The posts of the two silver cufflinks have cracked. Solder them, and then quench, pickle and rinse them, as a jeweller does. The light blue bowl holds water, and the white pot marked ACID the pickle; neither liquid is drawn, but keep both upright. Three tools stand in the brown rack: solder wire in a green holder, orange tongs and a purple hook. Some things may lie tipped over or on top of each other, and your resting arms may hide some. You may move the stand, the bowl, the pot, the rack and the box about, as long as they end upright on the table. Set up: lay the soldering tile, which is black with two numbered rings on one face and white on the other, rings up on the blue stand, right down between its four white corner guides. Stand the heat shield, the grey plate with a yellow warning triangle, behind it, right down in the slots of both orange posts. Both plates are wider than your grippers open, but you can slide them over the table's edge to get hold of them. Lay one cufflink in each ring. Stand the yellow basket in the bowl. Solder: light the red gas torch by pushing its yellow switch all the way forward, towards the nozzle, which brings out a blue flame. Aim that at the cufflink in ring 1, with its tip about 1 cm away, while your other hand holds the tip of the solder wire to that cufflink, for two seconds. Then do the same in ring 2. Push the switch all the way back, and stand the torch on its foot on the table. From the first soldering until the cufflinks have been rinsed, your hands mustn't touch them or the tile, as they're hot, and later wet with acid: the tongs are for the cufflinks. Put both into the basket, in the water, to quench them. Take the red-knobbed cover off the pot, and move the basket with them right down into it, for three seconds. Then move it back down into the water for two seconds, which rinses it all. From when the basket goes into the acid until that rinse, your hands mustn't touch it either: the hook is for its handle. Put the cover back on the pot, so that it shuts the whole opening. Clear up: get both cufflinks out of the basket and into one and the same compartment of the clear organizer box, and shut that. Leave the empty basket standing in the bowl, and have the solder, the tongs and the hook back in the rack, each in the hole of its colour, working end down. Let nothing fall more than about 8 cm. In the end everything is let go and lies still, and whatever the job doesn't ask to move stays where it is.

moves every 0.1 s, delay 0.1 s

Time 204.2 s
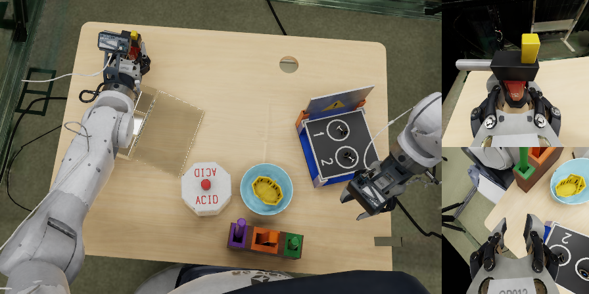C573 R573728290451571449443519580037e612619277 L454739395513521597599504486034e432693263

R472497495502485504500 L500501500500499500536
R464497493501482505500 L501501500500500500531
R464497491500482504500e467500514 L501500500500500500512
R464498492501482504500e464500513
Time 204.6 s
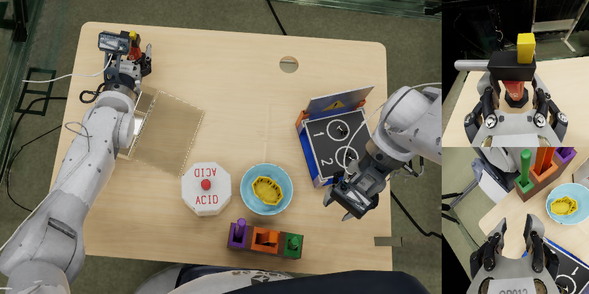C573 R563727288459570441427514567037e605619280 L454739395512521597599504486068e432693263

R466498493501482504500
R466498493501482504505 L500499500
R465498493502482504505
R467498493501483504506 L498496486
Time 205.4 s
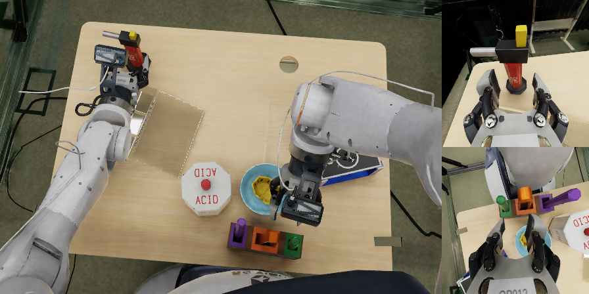C573 R539724283483570430404503527043e582621286 L453737386512521597599504487069e425694253

R476499495501489503500 L496493470
R488500497501495502500 L500491473496506504500
R497500499 L503487472492512508500
L503483473492514509496
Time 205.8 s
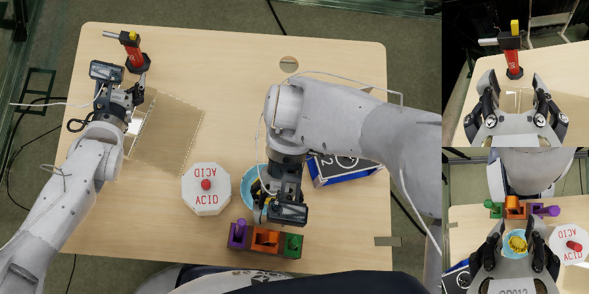C573 R532724282489570429401500515043e575622287 L452735373517527595598508480069e415691244

L504484474492514509500
Re505504502 L505484475492514509495
Re505504502 L504483476492513509500
L504484476492513508500
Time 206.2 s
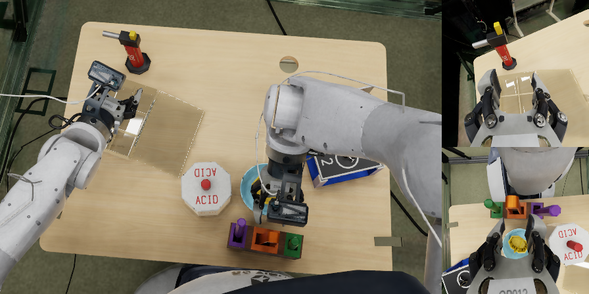C573 R532724282489570430401500515043e576622287 L454729362531542585590517459065e402679240

L504484476492514508500
L503484477492513509500
L503483478492513509500e487475498
L504481478492514509494
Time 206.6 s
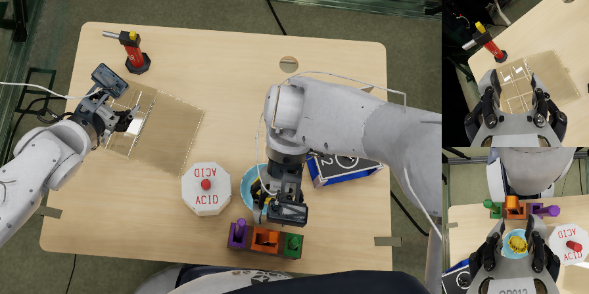C573 R532724282489570429401500515043e577623287 L456725351540558571577520440064e395667239

L503481478493513509494
L503482478493513509494
L504482478492514508500
L504481479493513508500
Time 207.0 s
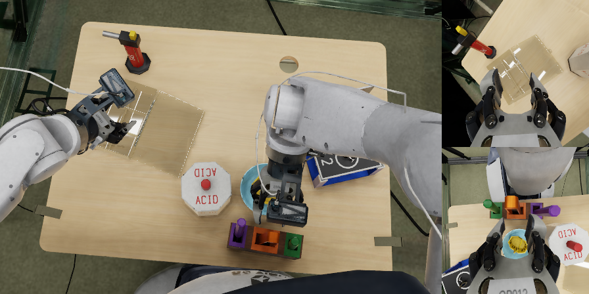C573 R532724282489570429401500515043e577623287 L457719340545572553561520423057e391658239

L503481480493513509500
L504482478492514509495
L504482479493514508495
L504483479493513508495
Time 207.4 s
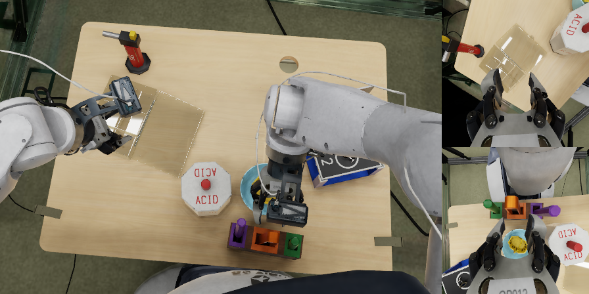C573 R532724282489570429401500515043e577623287 L458714330543584534541515410053e390653241

L504483479493513509500
L504488490497508504500
L505489492497507503500
L503491485494508505500
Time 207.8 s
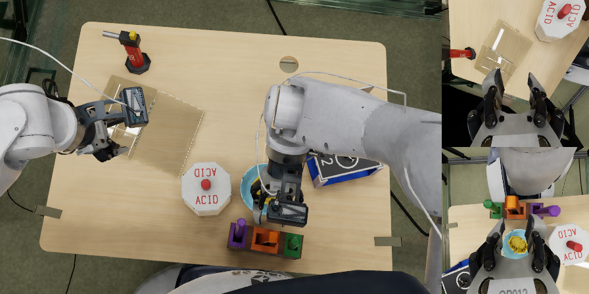C573 R532724282489570429401500515043e577623287 L459709322538590519526510404050e391652245

L504488488496508505500
L503492494498505503500
L503494496499504502500
L502495494498504502500e500491505
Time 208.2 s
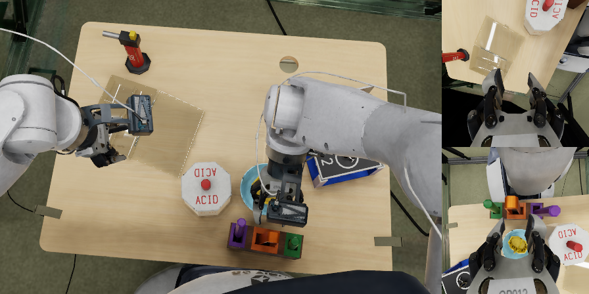C573 R532724282489570429401500515043e577623287 L460706317534594511516505401050e391652248

L503494494498504502500e499489506
L501494495498504502500
L501495495498504502500
L502495496498503502500
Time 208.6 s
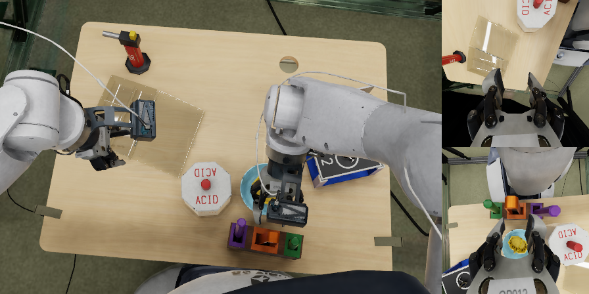C573 R532724282489570429401500515043e577623287 L460705314531595505511502401050e392649250

L502495496499503501500e500491504
L502496497499503501500e499488503
L500497498
L501498501
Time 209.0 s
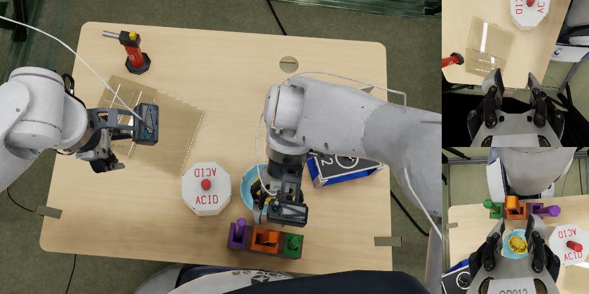C573 R532724282489570429401500515043e577623287 L460704312529596502507500400050e392647251

hold
hold
R499508492
R498514486
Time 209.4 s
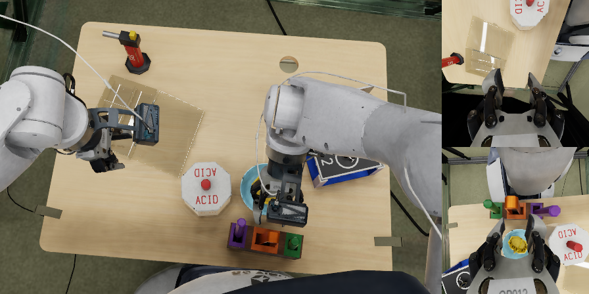C573 R532725282489570430401500515043e577623287 L460703312529596501506500400050e392647252

R498514483
R498511487
R498508489
R498506491
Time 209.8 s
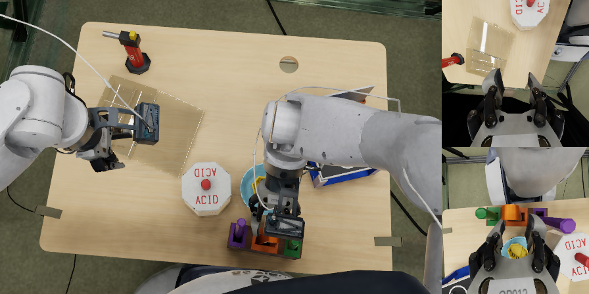C573 R531730277489570430401500515043e577625288 L461703312529596502506500400050e392647252

R499505493
R499505494
R499505495
R499504495
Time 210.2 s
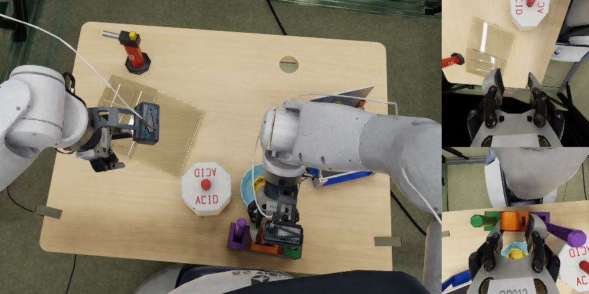C573 R531732274489570430401500515043e577626288 L461703312529596502506500400050e392647252

R498504495
R498503496
R499501498
hold
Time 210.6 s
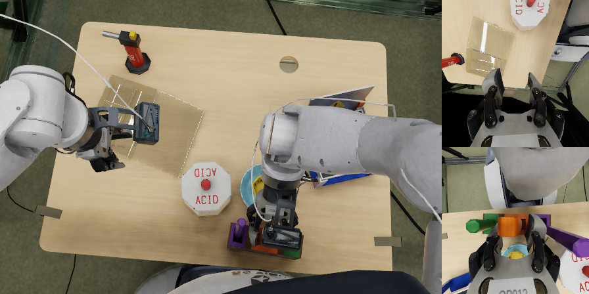C573 R530733273489570430401500515043e577627288 L461703312529596502506500400050e392647252

R500500499499500500484
R500500499499500500484
R500501500500500500490
hold
